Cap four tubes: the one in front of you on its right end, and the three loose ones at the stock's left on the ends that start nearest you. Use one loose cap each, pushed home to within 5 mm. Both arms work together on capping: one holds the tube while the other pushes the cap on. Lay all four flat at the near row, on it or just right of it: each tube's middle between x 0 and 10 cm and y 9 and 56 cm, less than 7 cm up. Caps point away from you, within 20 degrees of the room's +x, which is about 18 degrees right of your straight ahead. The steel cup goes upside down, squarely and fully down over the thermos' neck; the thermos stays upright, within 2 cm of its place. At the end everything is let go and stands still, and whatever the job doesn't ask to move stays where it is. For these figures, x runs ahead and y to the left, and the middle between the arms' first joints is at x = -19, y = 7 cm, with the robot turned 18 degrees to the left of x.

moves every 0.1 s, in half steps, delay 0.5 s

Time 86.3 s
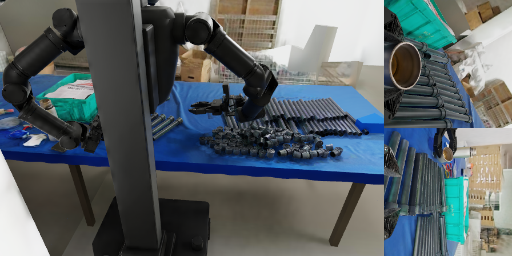C531 R498658562404515523523500597044e563596488 L393666550501509600580560494060e344593469

L498484523511508537490
L498482523511508537490
L498482525511508537490
L500480524510508535490
L500482524511508537490
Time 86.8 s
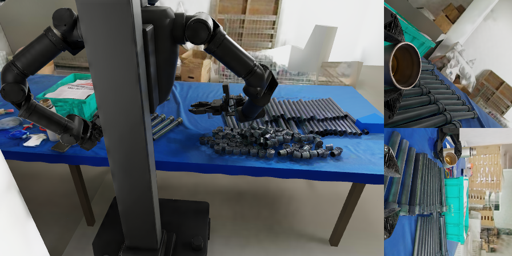C531 R498658562404515523523500597044e563596488 L393662555507501600558582495060e342592469

L500482522511510537490
L500482522511510537490
L500484522511508537490
L502484522510508535490
L502484520510508535490
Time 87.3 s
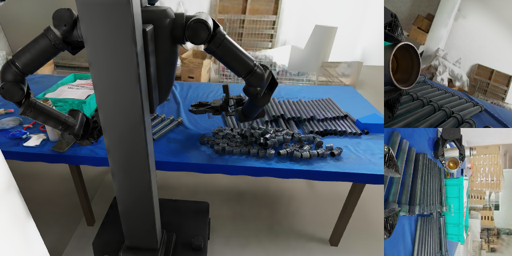C531 R498658562404515523523500597044e563596488 L392658561516495599523597501060e341591472

L499482518511508537490
L485478509509504537490
L472476501508498535490
L457474487506490533490
L447470477504486534490
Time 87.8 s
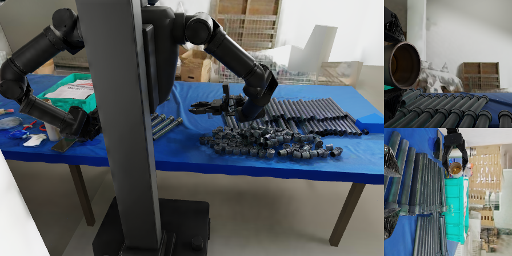C531 R498658562404515523523500597044e563596488 L392654566525493597492599509060e338590474

L466480480502492520490
L466482480501492518490
L449472479505486528490
L462482482504490520490e500488480
L464482482504490520490e502488477
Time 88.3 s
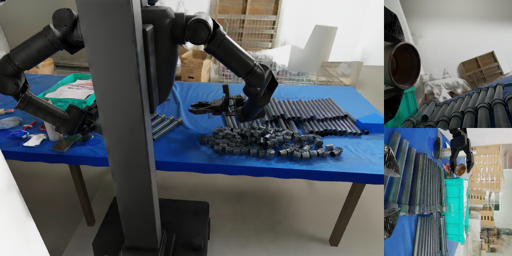C531 R498658562404515523523500597044e563596488 L382647566522495597458590514060e335586475

L445474479505484530490
L460484483502490522490
L464484480502492520490
L447474479505486530490e505486473
L462484482502490522490e510490464
